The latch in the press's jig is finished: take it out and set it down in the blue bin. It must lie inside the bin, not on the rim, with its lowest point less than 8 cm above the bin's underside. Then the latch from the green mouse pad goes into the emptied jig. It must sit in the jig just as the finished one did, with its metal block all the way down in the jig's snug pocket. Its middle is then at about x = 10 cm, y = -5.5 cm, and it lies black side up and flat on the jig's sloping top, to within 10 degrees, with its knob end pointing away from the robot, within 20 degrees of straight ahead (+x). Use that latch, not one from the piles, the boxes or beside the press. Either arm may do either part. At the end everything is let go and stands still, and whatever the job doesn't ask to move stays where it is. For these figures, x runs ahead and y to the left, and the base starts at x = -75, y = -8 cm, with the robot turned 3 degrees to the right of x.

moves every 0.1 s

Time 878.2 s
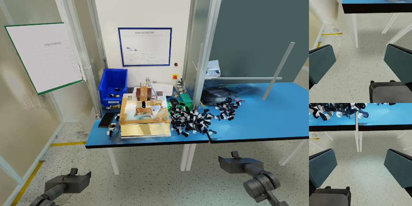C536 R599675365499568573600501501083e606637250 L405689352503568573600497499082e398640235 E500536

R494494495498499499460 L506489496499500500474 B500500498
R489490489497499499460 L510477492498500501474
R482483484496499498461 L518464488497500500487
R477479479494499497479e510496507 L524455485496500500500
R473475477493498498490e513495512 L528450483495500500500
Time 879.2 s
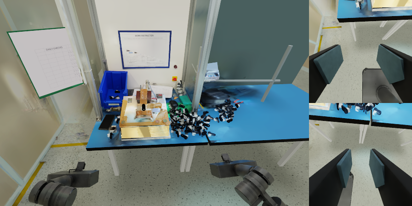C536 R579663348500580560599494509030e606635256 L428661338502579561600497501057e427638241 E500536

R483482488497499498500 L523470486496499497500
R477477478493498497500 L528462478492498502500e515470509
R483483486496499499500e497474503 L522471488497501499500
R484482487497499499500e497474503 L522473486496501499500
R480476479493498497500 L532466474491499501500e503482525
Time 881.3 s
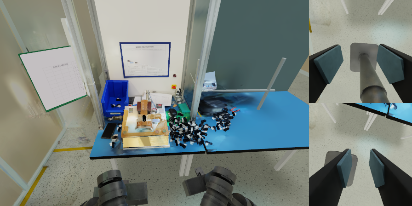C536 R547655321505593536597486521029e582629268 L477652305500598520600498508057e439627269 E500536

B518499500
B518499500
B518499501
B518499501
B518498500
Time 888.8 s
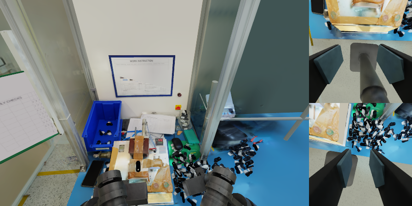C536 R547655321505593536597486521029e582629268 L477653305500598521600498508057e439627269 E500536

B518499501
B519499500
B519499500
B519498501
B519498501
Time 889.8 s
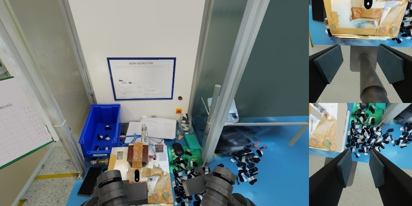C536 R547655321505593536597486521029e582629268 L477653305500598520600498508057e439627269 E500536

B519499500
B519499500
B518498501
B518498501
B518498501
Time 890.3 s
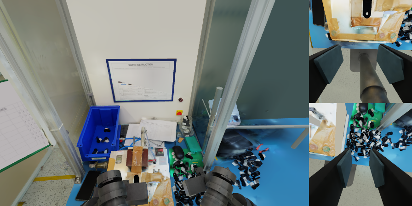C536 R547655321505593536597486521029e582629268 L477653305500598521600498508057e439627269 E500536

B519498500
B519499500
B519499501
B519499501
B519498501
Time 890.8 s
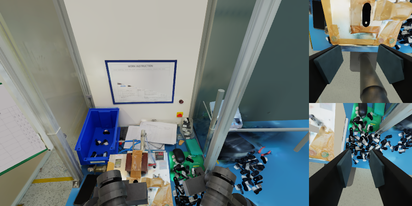C536 R547655321505593536597486521029e582629268 L477653305500598521600498508057e439627269 E500536

B519498500
B518498500
B518498500
B518498501
B518498501
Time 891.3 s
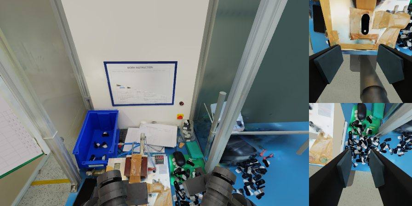C536 R547655321505593536597486521029e582629268 L477653305500598521600498508057e439627269 E500536

B519499501
B519499500
B519499500
B519499500
B519498501
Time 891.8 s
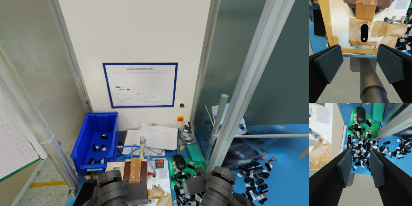C536 R547655321505593536597486521029e582629268 L477653305500598521600498508057e439627269 E500536

B518498501
B518498500
B518498500
B519498500
B514499500
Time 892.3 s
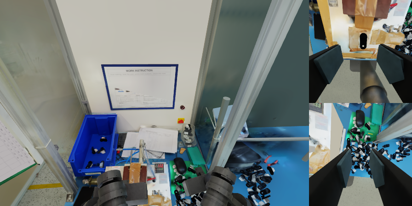C536 R547655321505593536597486521029e582629268 L477653305500598521600498508057e439627269 E500536

B509499501
hold
hold
hold
hold
L503506505499500500481
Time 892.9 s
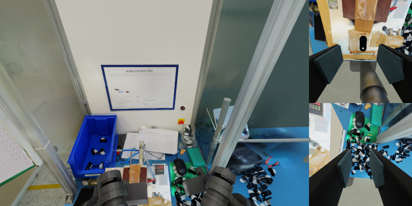C536 R547655321505593536597486521029e582629268 L477653305500598520600498508052e439627269 E500536

L506512509499500501481
L505519510499500501492
L504523509
L500519506
L499513503
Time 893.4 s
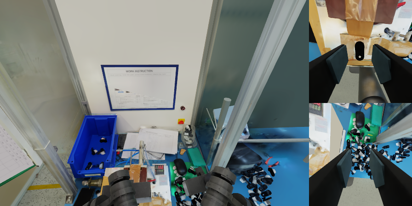C536 R547655321505593536597486521029e582629268 L479662309500598520600499508039e436628269 E500536

L499506501
hold
hold
hold
L500504501
L500509501
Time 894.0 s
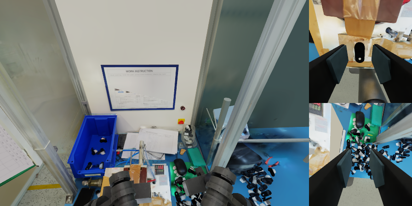C536 R547655321505593536597486521029e582629268 L479665310500598520600498508039e435629269 E500536

L500512501
L500513502
L499510501
L499507501
L500504501
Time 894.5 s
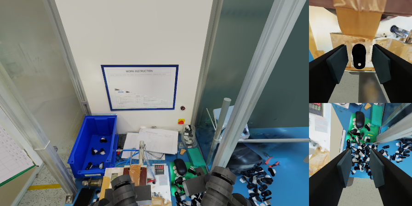C536 R547655321505593536597486521029e582629268 L479670310500598519600499508039e433630268 E500536

L500502500
L500501500500500500461
L500500500500500500461
L500500500500500500476
L500500500500500500481
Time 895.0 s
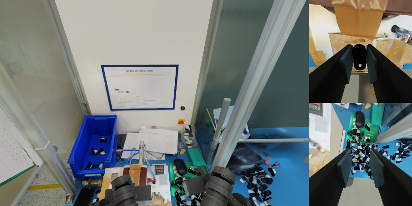C536 R547655321505593536597486521029e583629268 L479671310500598519600499508020e433630268 E500536

L500499500500500500481
L499499500500500500481
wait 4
L500498500
L500496499
L500494499
Re508497508 L500493499
Re510496510 L500491498
R501499502 L501490498
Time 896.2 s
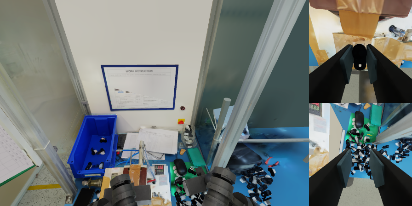C536 R548655321506593536597486521029e584629270 L479668310500598519600499508020e434629268 E500536

L501488498
L500487497
L499482497
Re510496509 L498477497500501500490
Re510495510 L477480508501508503490
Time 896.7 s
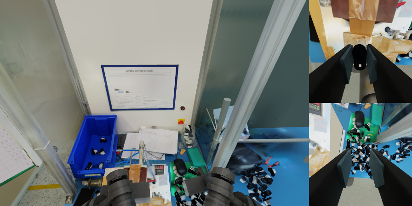C536 R547655321506593536597486521029e586628272 L477659309499598519600500505020e434628270 E500536

L456486518502515506490
R500503506500498498500 L446492525503518507490
R500506513499496497500 L445496528503518507490
R502510521498495495500 L447499533503519508490e455498515
R503513527498494494500e510484525 L449501537503520508490e457495513
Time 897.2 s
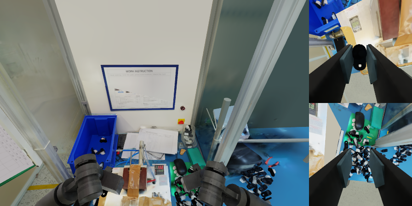C536 R547659328508593535594481528029e587625277 L450657323494597525594514470020e414627280 E500536

R504514530497493493500e511482526 L453503540503519508490
R507514532497493492500 L455505543503520509490
R507515531498493493500 L457506546503520509490
R509516531498494494500 L458507548502520509490e465485510
R511517530497494494500 L461508549502519509490e473485508
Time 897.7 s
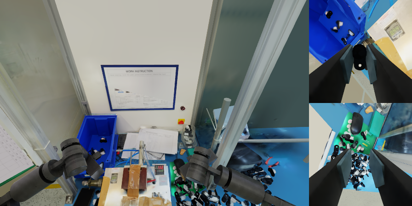C536 R550668345515593533586471543029e589617287 L429661347491594532572529437020e392620288 E500536

R512517529497495494500 L465511549503518508490
R513517528498495494500 L467513550502517508490
R514517528498495494500e501480518 L469515551502515507490
R518518526498496495500e502479518 L474518552502512505490
R521516527499497495500 L477521552501510505490
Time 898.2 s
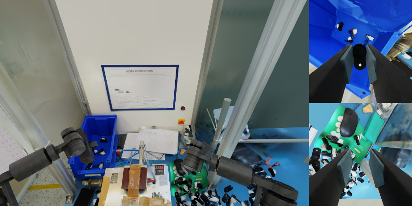C536 R557678359521593531576465554029e588610294 L414671375490592539547538421020e384610295 E500536

R520515521499498496500 L484520545501507504490
R517513517499499497500 L489518538501504502490
R513509512e501487509 L494514527
R510505508e504488509 L497509518500501501490
R510501506 L500503509
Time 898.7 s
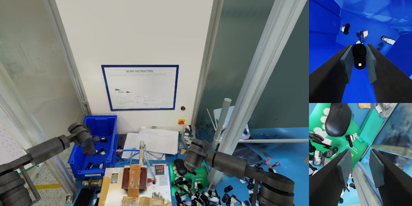C536 R562685365524592531573462558029e586606297 L409679390490591540541541418020e392603302 E500536

R505499502 L501499502
R503498501
R503498501
R504499501
R504499501
R502499500
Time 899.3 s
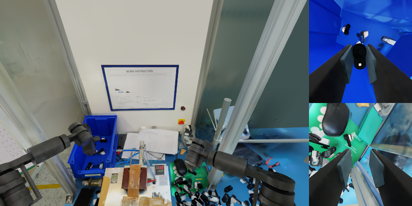C536 R563685366524592530573462557029e586606297 L409679390490591540541541418020e393603303 E500536

hold
hold
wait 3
R500506500e499506500 L499507500e500506501
R500513500e499513500 L500514500e500513500
R500518500e499518500 L500518500e500518501
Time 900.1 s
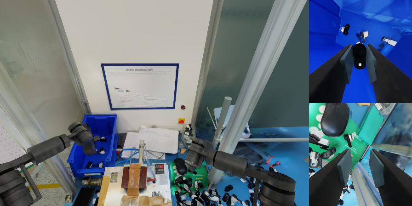C536 R563684366524592530574463556029e587605297 L410678391490591541541541419019e393603303 E500536

R500518500e500518501 L500518500e500518500
R500518500e499518501 L500518500e500518500
R500518500e499518500 L500518500e500518500
R500518500e499518501 L500518500e500518500
R500519500e499518501 L500518500e500519500
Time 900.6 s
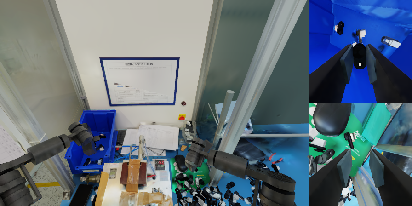C536 R563684366524592530574463556029e587605297 L409678391490591540541541419020e393603303 E500536

R500519500e499518501 L500518500e500519500
R500518500e499518500 L500518500e500518501
R500518500e499519500 L500518500e500518501
R500518500e500519501 L500519500e500519501
R500518500e500518501 L500519500e500519500
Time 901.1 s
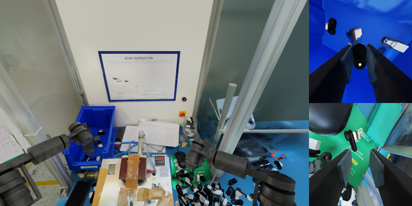C536 R563684366524592530574463556029e586605297 L410678391490591540541541419019e393602303 E500536

R500512500e499512500 L500512500e500512500
R500506500e499506500 L500506500e500506500
R499503500e500503501 L500503500e500503500
R499503500e500504501 L500503500e499504501
R500503500e501505501 L500503500e498505501
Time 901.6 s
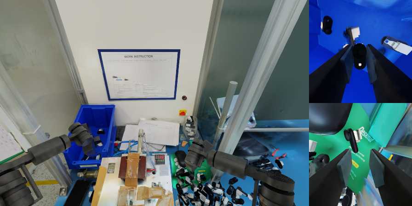C536 R563685366524592530574463556029e586606297 L410679391490591540541541418019e393603303 E500536

R500503499e502506501 L500503500e498506501
R500503500e503506502 L500503500e497506501
R500504501e500505501 L500504500e499505501
R501503500e500503501 L500503500e499504500
R500503499e501504501 L500503500e499504500
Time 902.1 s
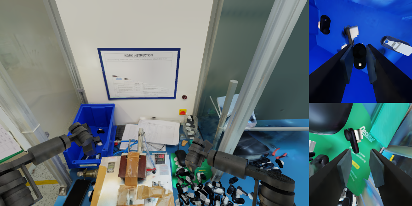C536 R563685366524592530574463556029e586606297 L410679390490591540541541418019e393603303 E500536

R500503500e501505501 L500503500e498505501
R499504500e501505502 L500503500e498506501
R499503500e502506502 L500503500e497506501
R500504500e501505501 L499504500e499505500
R500503500e500503500 L500503500e500503500
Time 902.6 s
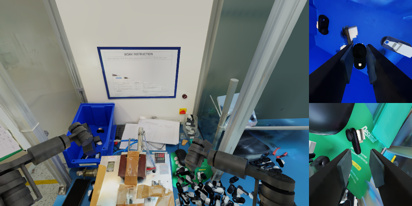C536 R563685366524592530574463556029e586605297 L410679391490591540541541418019e393603303 E500536

Re500503501 Le499503501
Re501503501 Le499502501
Re502503501 Le498503500
Re502503501 Le498503500
Re502503501 Le498502500
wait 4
R500502500
R500503500 L500502500
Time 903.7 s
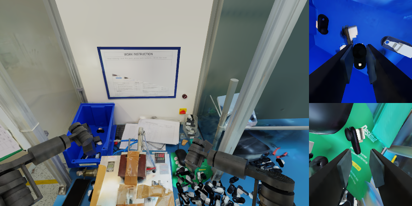C536 R563685366524592530574463556029e586605297 L410679391490591540541541418019e393603303 E500536

R499503500 L500502500
R499503500500500499500 L500502500
R499503500e497493505 L500502500
R499503500500501500500e499492506 L500503500
R502502502 L500503500
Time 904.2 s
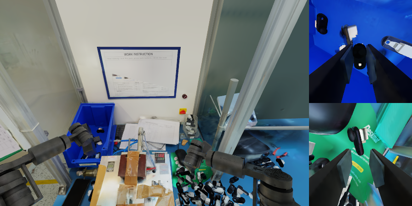C536 R563687366525592530574462556029e585604298 L409680391490591540541541419019e394603303 E500536

R500502501 L500502500
R499502500
R500503500 L500502500
R501503500e496495503 L500503500
R501503501e496494504 L500503499
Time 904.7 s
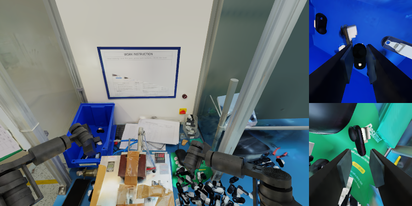C536 R562688365524592529574463556029e584603298 L409680391490591540541541419019e394603303 E500536

R502502503e495496502 L500503500
R501502501 L500503500
R501503501 L500503500
R501503501e494497501 L500503500
R501502501e495496502 L500503500
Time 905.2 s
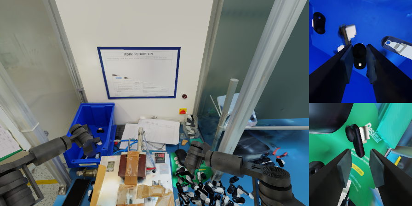C536 R563689366525592530574462556029e584602299 L409681391490591540541541419019e394603303 E500536

R500502501e494497501 L500503500
R501503501 L500503500
R501503501e493498500 L500503500
R501503501e493498500 L500503500
R501502501e493498500 L500503500
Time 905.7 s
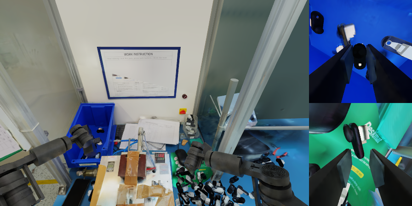C536 R564690366525592530574462555029e583601299 L409682391490591540542541419019e395603303 E500536

R500502501e493498500 L500503500
R500502501e493498500 L500503500
R501502501 L500503500
R501502501e493498500 L500504500
R500502501e492498500 L500503500
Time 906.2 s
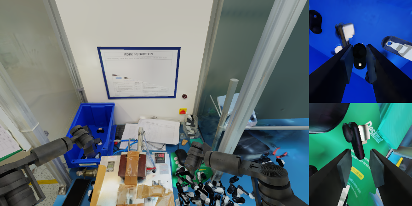C536 R564691367525592530574462556029e582601299 L409684391490591540542541419019e395603303 E500536

R500501501500501499471e493498500 L500502500500500500519
R500501501500501499471e494499500 L500502500500500500519
R500500501500500500486 L500501500500500500513
R500500500500500500494
R501501501500500500494
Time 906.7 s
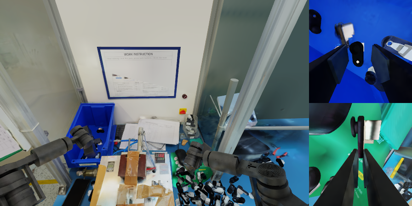C536 R563691367525592529574462555006e581600300 L409684391490591540542541419038e396603303 E500536

R500501500500500500494
hold
hold
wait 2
R500493500e500493500 L500494500e500493500
R500486500e500486500 L500487500e500486500
